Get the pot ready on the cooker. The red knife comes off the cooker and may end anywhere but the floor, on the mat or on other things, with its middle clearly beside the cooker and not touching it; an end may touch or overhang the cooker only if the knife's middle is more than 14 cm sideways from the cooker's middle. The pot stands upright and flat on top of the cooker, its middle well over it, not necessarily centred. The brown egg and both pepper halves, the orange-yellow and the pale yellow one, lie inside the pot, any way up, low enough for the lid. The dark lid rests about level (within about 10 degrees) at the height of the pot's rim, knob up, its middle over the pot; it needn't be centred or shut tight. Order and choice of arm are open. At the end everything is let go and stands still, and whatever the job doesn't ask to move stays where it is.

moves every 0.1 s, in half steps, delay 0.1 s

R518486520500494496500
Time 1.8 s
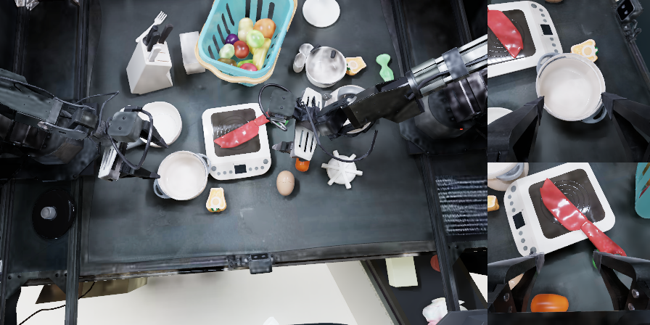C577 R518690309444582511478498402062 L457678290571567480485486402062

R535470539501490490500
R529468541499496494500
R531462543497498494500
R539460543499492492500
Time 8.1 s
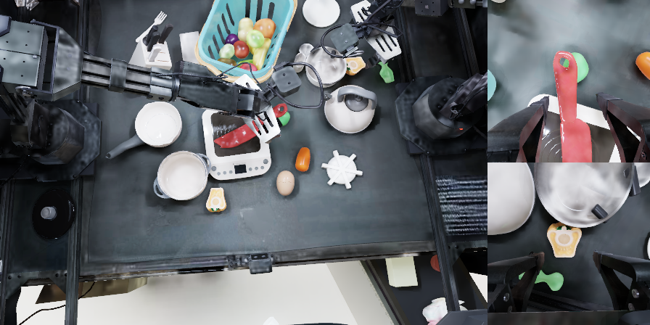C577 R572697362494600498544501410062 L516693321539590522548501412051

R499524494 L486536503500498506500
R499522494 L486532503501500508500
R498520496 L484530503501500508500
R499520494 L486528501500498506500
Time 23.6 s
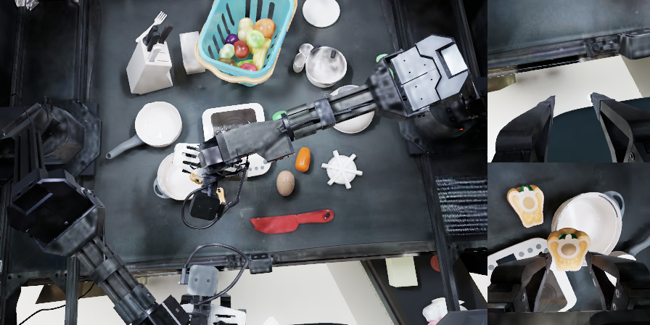C577 R476688287466594501593533483042 L483689222501594535600501495038

R496478500
R498482498
R498488500
R498494502
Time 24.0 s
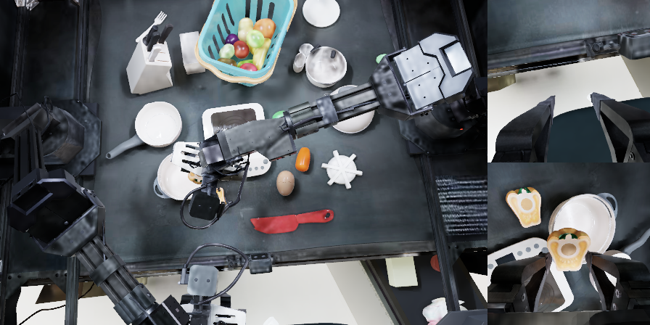C577 R475685287464593500592535482042 L483689222501594535600501495038

hold
hold
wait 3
R476490500
R454478498
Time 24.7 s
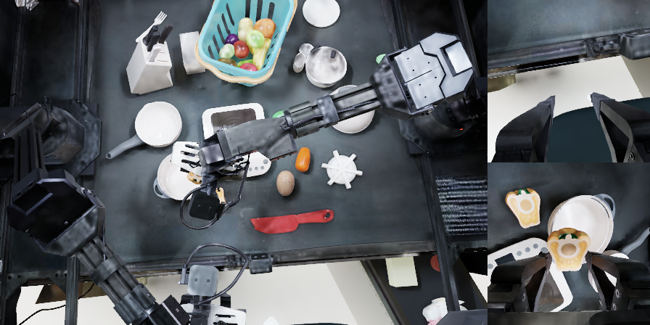C577 R474683286463593500592536483042 L483689222501594535600501495038

R440512499
R434544503
R449552508502502494490
R469558511502502494490
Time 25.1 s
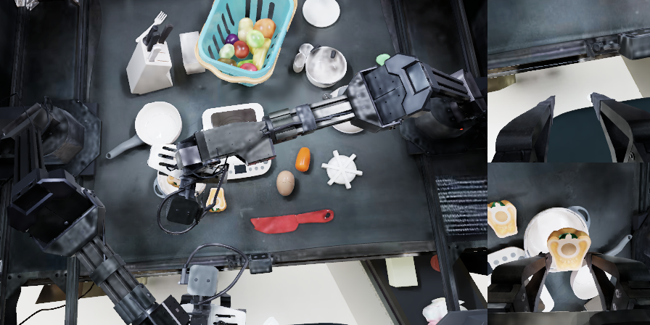C577 R464681284462592499591537483042 L483689222501594535600501495038

R479560508
R489552507
R497552510
R499550512
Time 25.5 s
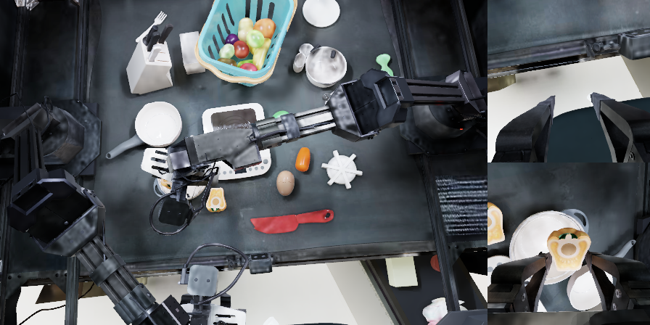C577 R460687284462593500591537484042 L483689222501594535600501495038

R501556512
R503550512502504494490
R505548512502504494490
R507550513502504494490
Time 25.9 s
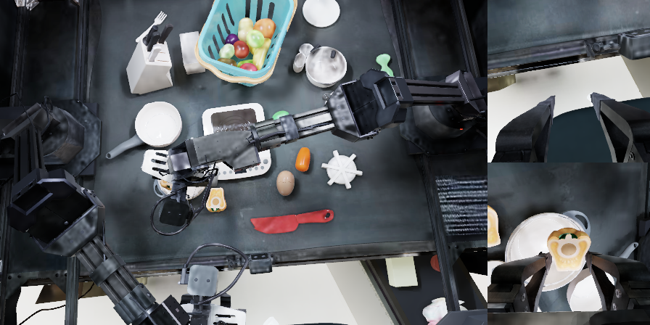C577 R459690284461592499591538484042 L483689222501594535600501495038

R507550513500502494490
R505544510500504494490
R505536510
R505536510
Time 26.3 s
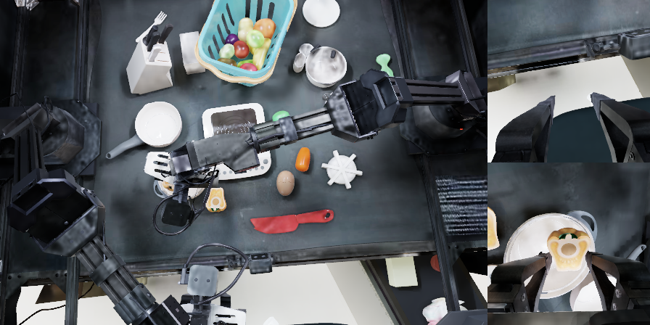C577 R459694284462592500591538484042 L483689222501594535600501495038

R505538510500504494490
R505534510500504494490
R507534513500504494490
R507532513500504494490
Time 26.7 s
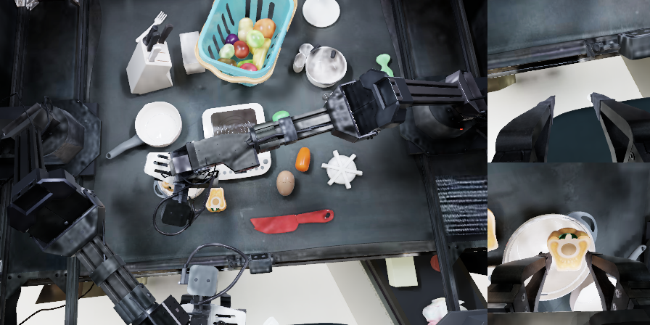C577 R459694284461592499591538484042 L483689222501594535600501495038

R507530511500504494490
R505528512502504494490
R505524512
R503516508500502498514
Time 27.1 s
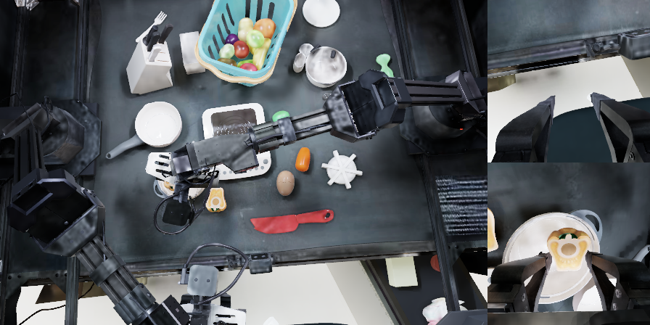C577 R460697284463593500592537483042 L483689222501594535600501495038

R502508502500500498509
R500500500500500500505
R498494498
R498496498
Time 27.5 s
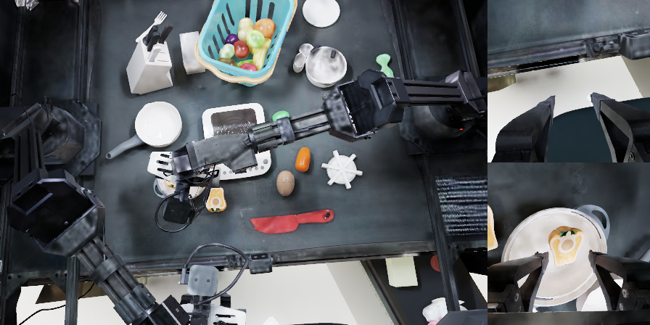C577 R460699285464593501592535483050 L483689222501594535600501495038

R498496498
R498496498
R498496498
R498496498
R498496498
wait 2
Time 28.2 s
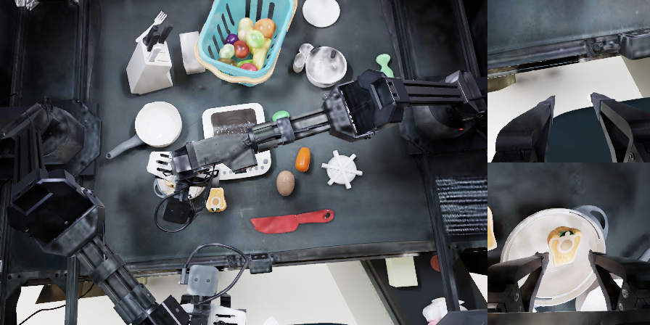C577 R460698285464593500592536483050 L483689222501594535600501495038

hold
R500470498
R500440498
R502440498
R506436499
R510430499
